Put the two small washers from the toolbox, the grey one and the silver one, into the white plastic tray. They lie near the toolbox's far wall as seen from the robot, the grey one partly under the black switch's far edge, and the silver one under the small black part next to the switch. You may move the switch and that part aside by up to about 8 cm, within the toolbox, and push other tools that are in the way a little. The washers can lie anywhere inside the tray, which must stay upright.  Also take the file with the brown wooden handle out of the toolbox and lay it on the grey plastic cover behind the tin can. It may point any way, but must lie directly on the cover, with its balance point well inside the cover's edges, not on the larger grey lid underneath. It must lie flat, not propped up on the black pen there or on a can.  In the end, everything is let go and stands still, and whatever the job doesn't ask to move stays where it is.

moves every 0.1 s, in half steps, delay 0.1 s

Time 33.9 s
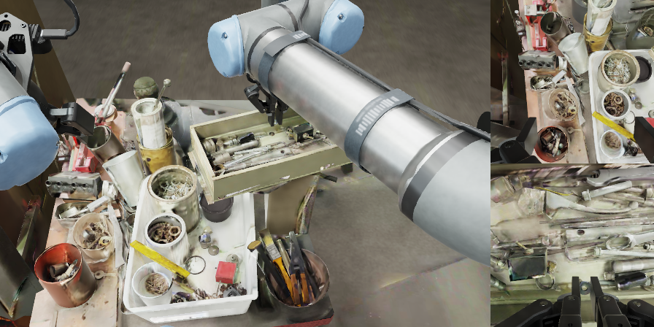C547 R515643419500600500404500471012 L428613370500588548600500500087

R497412455502542501490
R498412453500542500490
R499444468500526500490
R498474487500510500490
hold
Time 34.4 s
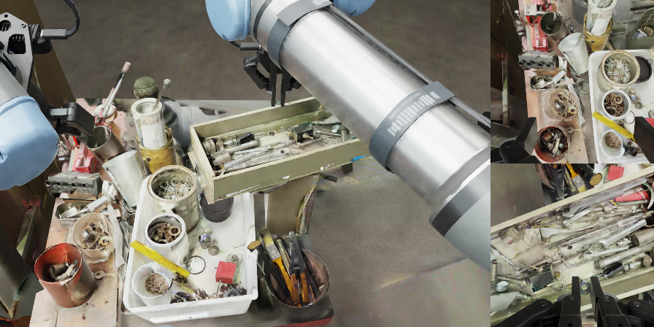C547 R515626411500600500400500498012 L428613370500588548600500500087

hold
R500500500
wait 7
R495500494500502500490
R484504478503506503490
R466508454504514507490
R451512428506520514490
R442516409507526519490
R439522391506528521490
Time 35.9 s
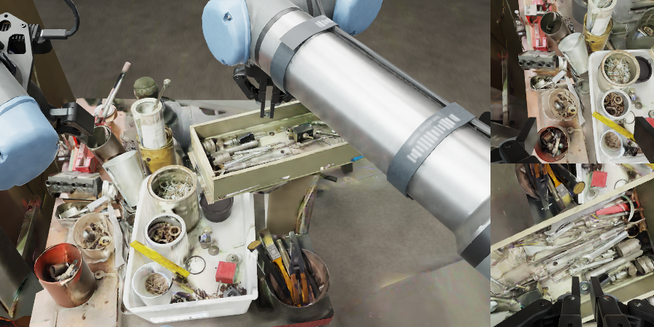C547 R508628402494600503400494507012 L428613370500588548600500500087

R441530377503532524490
R448538369501532525490
R458544366498532527490
R467548369496530528490
R476550375492528527490
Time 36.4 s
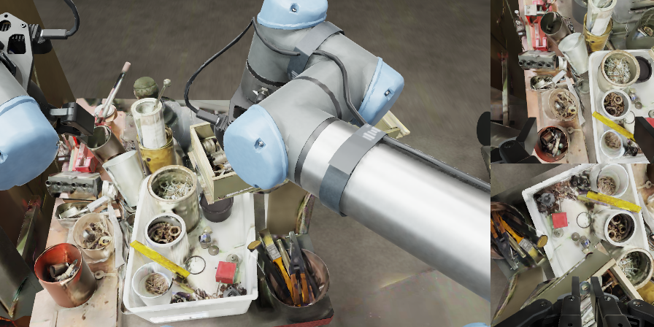C547 R496636374477597508408475531012 L428613370500588548600500500087

R487550387490524524490
R493544406490520518490
R497536428491514514490
R498522458495510509490
R500510481498504506490
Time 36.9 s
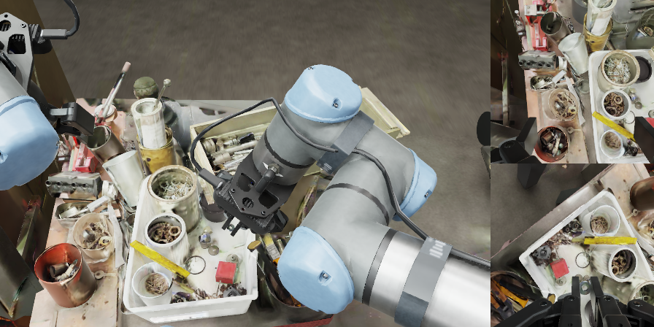C547 R493646352463593507419464547012 L428613370500588548600500500087

R501502496
hold
hold
hold
R494510505
R478534516501500498490
